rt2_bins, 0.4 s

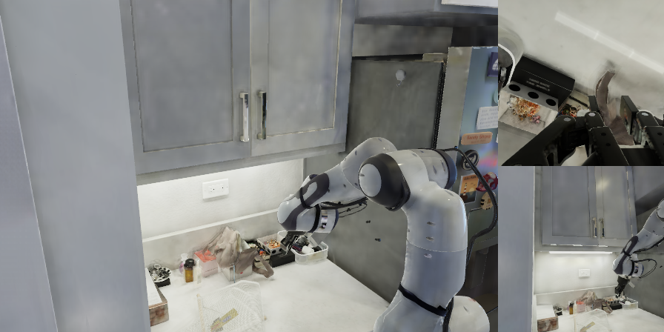R 614 -143 146, 43 -2 -90, -29 94 -16, 28. Camera -325 714 851, 77 -56 -30, -59 -81 0

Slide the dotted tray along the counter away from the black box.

0 156 108 109 110 151 201 175
